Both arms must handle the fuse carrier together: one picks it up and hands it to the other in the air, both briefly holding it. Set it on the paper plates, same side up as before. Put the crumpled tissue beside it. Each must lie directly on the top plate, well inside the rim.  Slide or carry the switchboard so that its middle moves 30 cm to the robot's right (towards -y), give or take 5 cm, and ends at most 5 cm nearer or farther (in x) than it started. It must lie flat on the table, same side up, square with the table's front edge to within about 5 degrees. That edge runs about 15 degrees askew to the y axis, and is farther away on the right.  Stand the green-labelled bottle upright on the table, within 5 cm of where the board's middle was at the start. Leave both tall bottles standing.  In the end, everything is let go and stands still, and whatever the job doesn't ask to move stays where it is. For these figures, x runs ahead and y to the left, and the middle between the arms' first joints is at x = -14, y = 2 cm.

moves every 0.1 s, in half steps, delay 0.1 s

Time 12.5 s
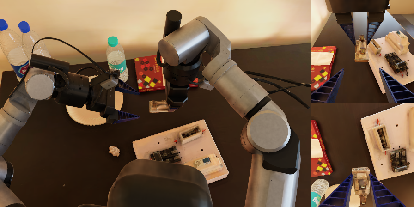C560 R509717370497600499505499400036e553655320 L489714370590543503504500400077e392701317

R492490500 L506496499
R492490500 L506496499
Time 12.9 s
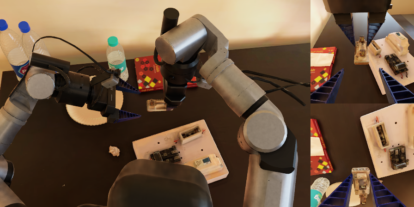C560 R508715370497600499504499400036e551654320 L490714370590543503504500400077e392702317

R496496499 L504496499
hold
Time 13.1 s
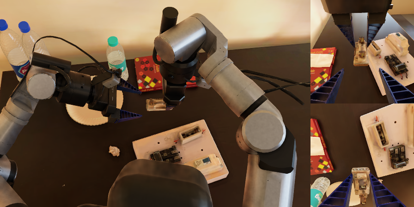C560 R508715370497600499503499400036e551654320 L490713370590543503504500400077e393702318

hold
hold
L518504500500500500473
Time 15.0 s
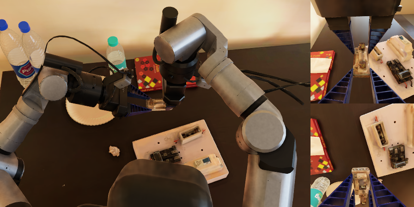C560 R508715370497600499503499400038e551654320 L497714370590543503504500400036e397703320

R500500500500500500516
hold
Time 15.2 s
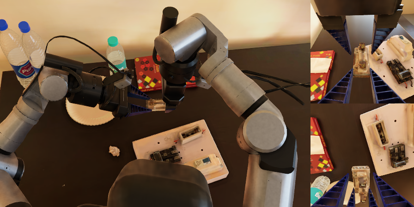C560 R507715370496600499504499400054e551654320 L497714370590543503504500400036e397703320

hold
hold
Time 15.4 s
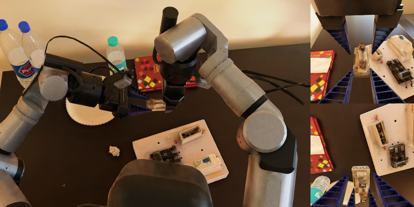C560 R507715370496600499504499400054e551654320 L497714370590543503504500400036e397703320

hold
R521478501500500500526 L481476498
R540456503500500500526 L463454499
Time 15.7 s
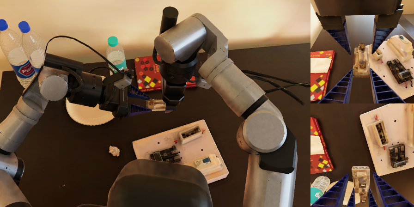C560 R509714370497600499504499400066e552653319 L496713370590543502503499400036e396702320

R526466504502502500514 L472466503
R504490501 L493492504
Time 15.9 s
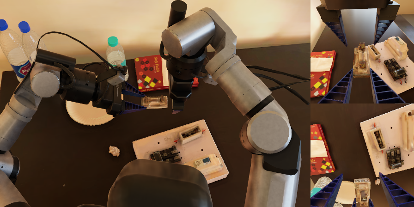C560 R513709371497600499503499400079e552652319 L493708370590543503503500400036e395701320

hold
hold
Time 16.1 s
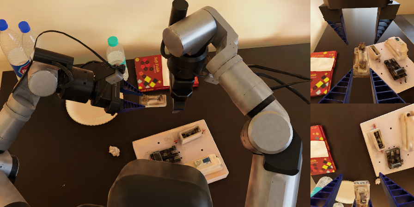C560 R512709370497600499503499400079e553651319 L493708370590543503504500400036e394700320

hold
L480512509500492500490
L459522516500484500490
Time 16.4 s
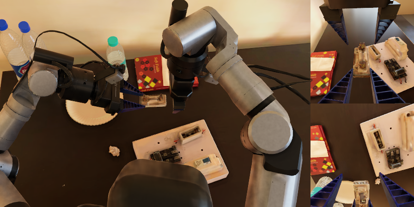C560 R512709370497600499503499400079e553651319 L491709371590543505505500400036e393701318

L446530524500478500490
L444530524500478500490
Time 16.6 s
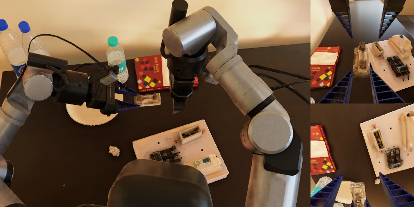C560 R512709370497600499503499400079e553651319 L486712374590543512513500401036e390702314

L442532523498478500490
L442530525500478500490
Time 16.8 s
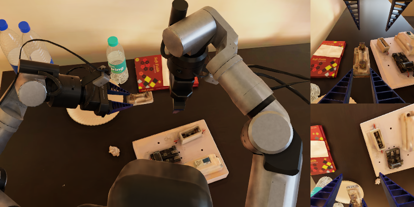C560 R512709370497600499503499400079e553651319 L480716376588543519521500402036e386702310

L442532525500476500490
L442530525500476500490
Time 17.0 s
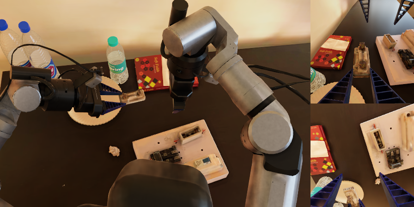C560 R512709370497600499503499400079e553651319 L474719379586543527530500405036e383703305

L442530523500478502490
L442530523500478502490
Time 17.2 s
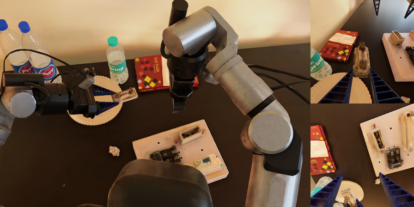C560 R512709370497600499503499400079e553651319 L468722382584543534538500407036e381704301

L442532523500478500490e488514462
L442532525500478500490e491516463
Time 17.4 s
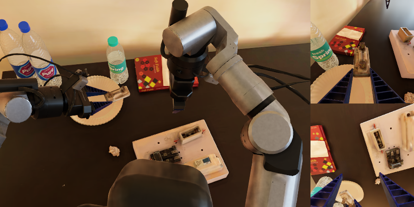C560 R512709370497600499503499400079e553651319 L462726384580544541545500411036e380705297

L444530524500476498490
L442530525500476500490
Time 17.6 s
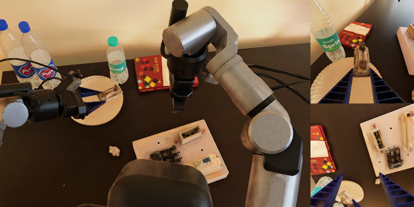C560 R512709370497600499503499400079e553651319 L456729387577543548553500415036e379706294

L442532523500478500490
L442530525500478500490
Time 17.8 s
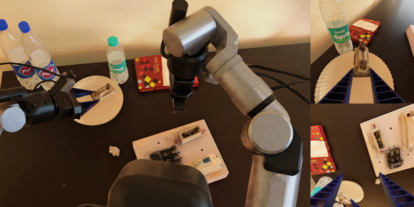C560 R512709370497600499503499400079e553651319 L450732389573543553559500419036e378707291

L449540521500480500490
L459546516500484500490
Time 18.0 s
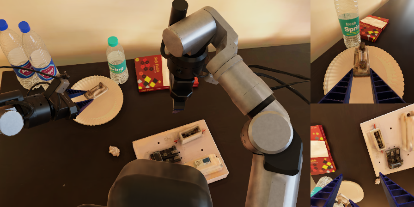C560 R512709370497600499503499400079e553651319 L445736392568543559565500424036e378708288

L477540508500490500490
L494532501
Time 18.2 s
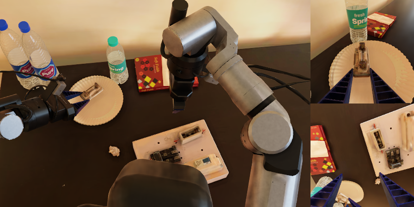C560 R512709370497600499503499400079e553651319 L442740393566543562568500427036e378710287

L500518498500500500522
L498506500498500500522
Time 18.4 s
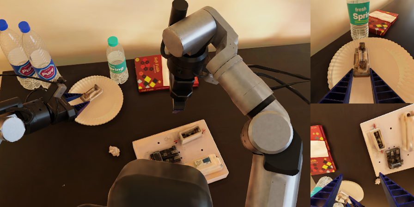C560 R512709370497600499503499400079e553651319 L442742393566543562568501427039e378711287

L498502500498500500518
hold
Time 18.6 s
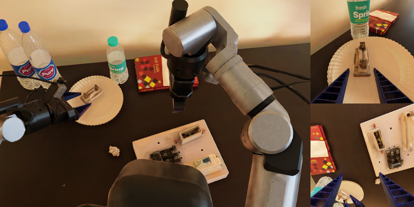C560 R512709370497600499503499400079e553651319 L442742393566543562568500427056e379711287

hold
hold
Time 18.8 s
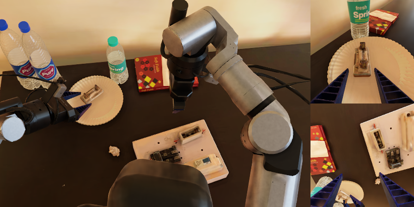C560 R512709370497600499503499400079e553651319 L442742393566544562568500427057e378710287

hold
L489456490
L481408482
L487432491
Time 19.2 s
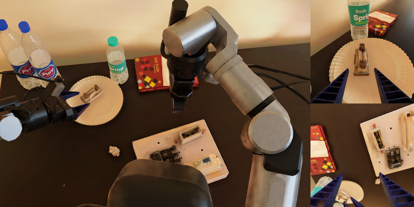C560 R512709370497600499503499400079e553651319 L440733391566544561568499427057e376706286

L497484497
L500504498
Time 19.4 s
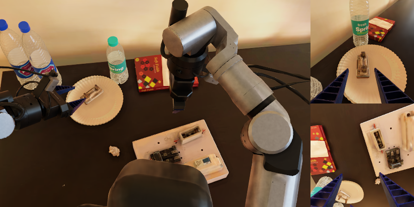C560 R512709370497600499503499400079e553651319 L439731391566544562568500427057e375704286

hold
hold
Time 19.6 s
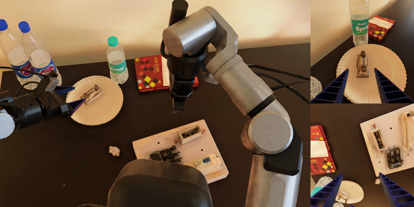C560 R512709370497600499503499400079e553651319 L439731391566544561568500427057e375704286

L525502477499510502500e499496502
L580508423491532515500e494478510
L623520354484556529500e488456517
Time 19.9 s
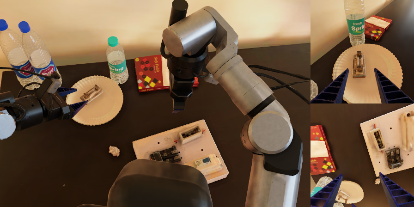C560 R512709370497600499503499400079e553651319 L446732384569549553560500420057e374702287

L620530310482566537500e486444520
L581540311482560537500e489448515
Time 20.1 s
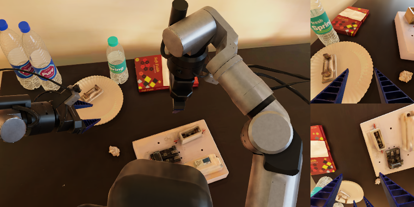C560 R512709370497600499503499400079e553651319 L459735364572561532539501408057e373697288

L540530371490540525500e494466510
L514512447497516511500e499486504
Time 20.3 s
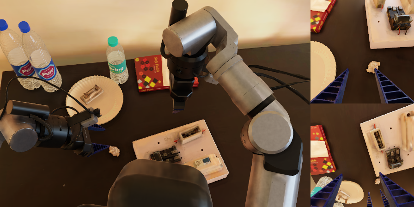C560 R512709370497600499503499400079e553651319 L464739349569570517524500403057e372693290

L503502489
hold
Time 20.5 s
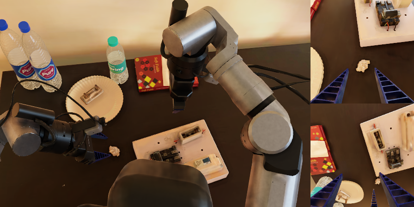C560 R512709370497600499503499400079e553651319 L464739348569571516523500403057e372692290

hold
hold
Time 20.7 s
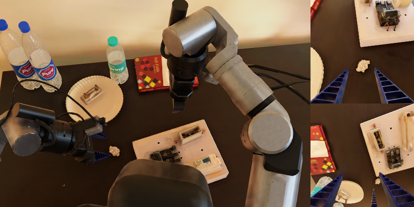C560 R512709370497600499503499400079e553651319 L464739348569571516523500403057e373692290

L510526500
L523554501
L522544497
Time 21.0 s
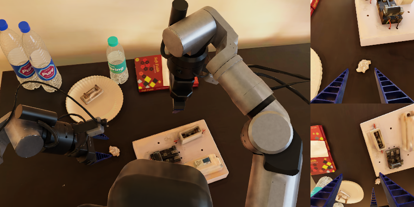C560 R512709370497600499503499400079e553651319 L466745348568571517522501403057e373695291

L514524499
L509516504
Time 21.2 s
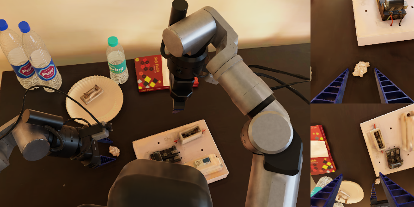C560 R512709370497600499503499400079e553651319 L468748348568571516522501403057e374697291

L506510501500500498460
L502502501500498498460
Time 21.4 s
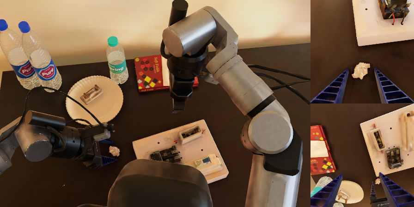C560 R512709370497600499503499400079e553651319 L468749348569571516522501402043e374698292

L500500502500498498460
L500500502500500500473
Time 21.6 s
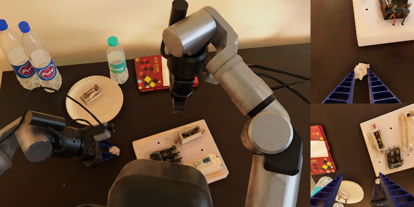C560 R512709370497600499503499400079e553651319 L468749348569571516523500403027e374698292

L500498502500500500473
L500500500500500500473
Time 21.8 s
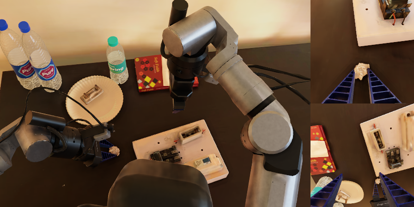C560 R512709370497600499503499400079e553651319 L469749348569571516522500403027e375698292

L500452500
L500402500
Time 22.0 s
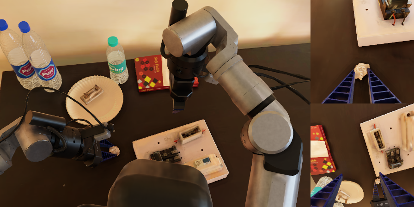C560 R512709370497600499503499400079e553651319 L468746347569571515523498403027e374695292

L500428508
L501480504
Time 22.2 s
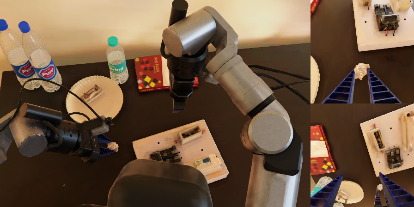C560 R512709370497600499503499400079e553651319 L469737348569571516523500403027e374692293

hold
hold
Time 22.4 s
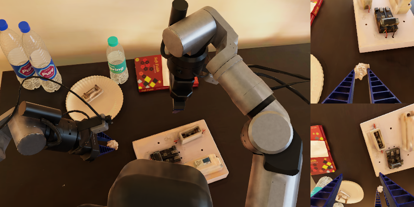C560 R512709370497600499503499400079e553651319 L469737348569571516523500403027e374691294

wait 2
L491498523500490500490
L482496546500482500490
L478496561500478500490
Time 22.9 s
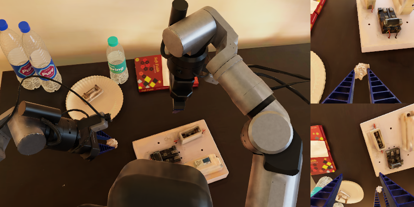C560 R512709370497600499503499400079e553651319 L467736352567571520529500404027e374691294

L477496565500474500490
L476496568500474500490
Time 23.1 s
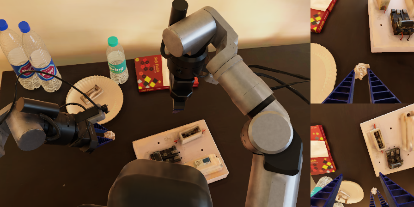C560 R512709370497600499503499400079e553651319 L464736359565571527538500408027e374691295

L475496566502474500490
L476496568502474500490
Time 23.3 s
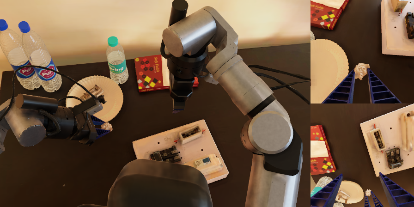C560 R512709370497600499503499400079e553651319 L462736366562571534547501412027e375690297

L475496566500474500490
L475496566500474498490
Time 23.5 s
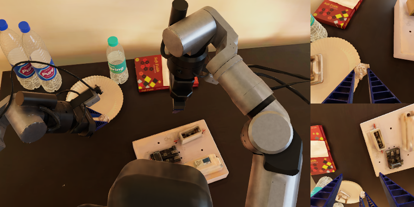C560 R512709370497600499503499400079e553651319 L459735373558571540556501417027e375691298

L477498565500476498490
L480518552500480500490
